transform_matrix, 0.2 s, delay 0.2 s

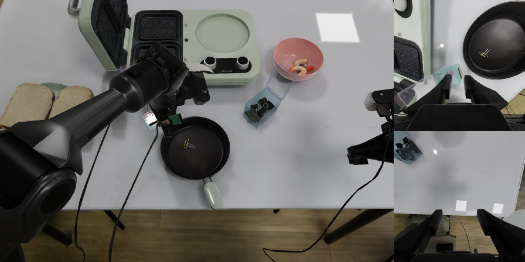R 251 -337 141, 22 -6 -97, 8 -99 8, 70. L 384 86 90, 24 12 -96, -95 -20 -26, 23. Camera 17 10 680, 47 0 -88, -1 -100 0
right matrix: 0.972 0.080 0.219 0.251 0.096 -0.993 -0.062 -0.337 0.213 0.081 -0.974 0.141; gripper: 0.070
left matrix: 0.224 -0.945 0.238 0.384 -0.973 -0.201 0.117 0.086 -0.062 -0.258 -0.964 0.090; gripper: 0.023

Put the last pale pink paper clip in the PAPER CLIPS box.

right matrix: 0.972 0.080 0.220 0.251 0.096 -0.993 -0.062 -0.338 0.213 0.082 -0.974 0.141
left matrix: -0.071 -0.991 0.111 0.349 -0.997 0.073 0.019 0.043 -0.027 -0.110 -0.994 0.078; gripper: 0.024
